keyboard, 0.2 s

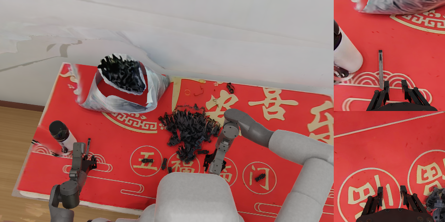R 189 1186 337, -21 89 -40, -93 -7 35, 33. L -324 1162 385, 1 67 74, 100 1 -2, 24. Camera 1239, 0 89 46, 100 0 0

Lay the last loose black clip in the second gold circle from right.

R> a54 r1 w3 i3 q9 l2
